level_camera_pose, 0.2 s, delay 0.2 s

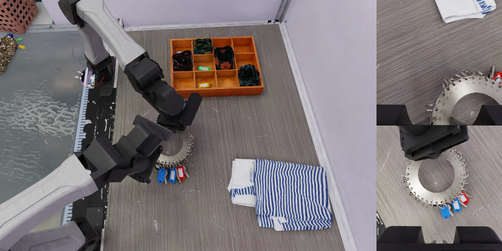R -119 693 207, 21 90 38, 88 0 -48, 10. L -44 759 379, 49 86 -17, -38 3 -93, 28. Camera 832, 0 89 45, 100 0 0
R470673302521590538588500452010 L489690345549586483462503407028

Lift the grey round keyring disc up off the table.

R471674319517593533590499456012 L486680359552584482467500406000
